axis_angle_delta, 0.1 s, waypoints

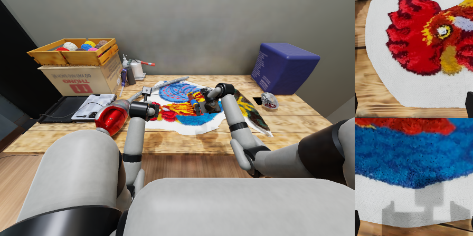R 586 -102 142, 41 10 -91, 22 -97 0, 89. L 564 230 189, 76 13 -64, 0 -98 -19, 89. Base. Camera 66 59 627, 70 0 -71, 0 -100 0

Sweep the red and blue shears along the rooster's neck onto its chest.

right position: 0.0 0.0 0.0; rotation: 0.43 0.64 0.63 0.7; gripper: 8.9
left position: 0.0 0.1 0.0; rotation: 0.63 -0.12 0.76 0.9
base: 0.5 0.1 0.0
